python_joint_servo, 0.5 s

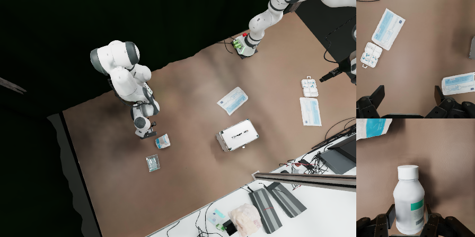R joints -9 -2 -4 -171 1 161 -4, 271 -586 22, -13 2 -99, -16 -99 0, 55. L joints 1 6 -9 -81 3 86 -9, 575 480 482, 0 2 -100, 3 -100 -2, 87. Camera 619 -482 1340, -22 10 -97, 44 90 0
right.servo_j([-0.149, -0.039, -0.067, -2.982, 0.019, 2.807, -0.078])
right.gripper.move(0.055)
left.servo_j([0.018, 0.096, -0.153, -1.414, 0.051, 1.501, -0.153])
left.gripper.move(0.087)

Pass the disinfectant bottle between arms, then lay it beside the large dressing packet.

right.servo_j([-0.150, -0.106, -0.069, -2.984, 0.004, 2.744, -0.066])
right.gripper.move(0.008)
left.servo_j([0.018, 0.082, -0.156, -1.437, 0.029, 1.511, -0.157])
